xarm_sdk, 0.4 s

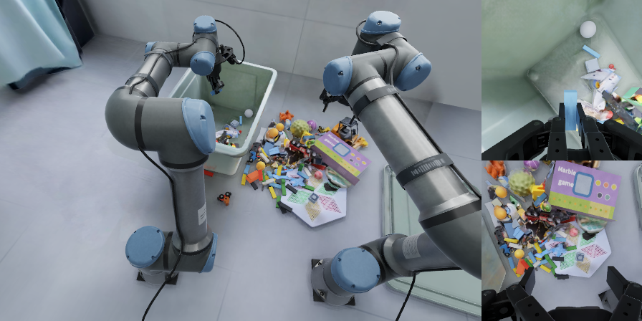R 440 -250 370, 0 0 -100, -48 -88 0, 87. L 685 203 225, 13 -5 -99, -77 -64 -7, 15. Camera -185 27 980, 56 3 -83, 10 -99 3
right.set_servo_cartesian([440.4, -249.7, 370.1, 179.9, 0.3, -28.6])
right.set_gripper_position(849)
left.set_servo_cartesian([685.1, 202.9, 224.5, -176.1, -7.0, -50.8])
left.set_gripper_position(149)

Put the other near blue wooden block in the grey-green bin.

right.set_servo_cartesian([440.3, -249.7, 370.2, 179.9, 0.2, -28.6])
right.set_gripper_position(847)
left.set_servo_cartesian([685.1, 203.4, 224.3, -176.1, -7.1, -50.9])
left.set_gripper_position(527)
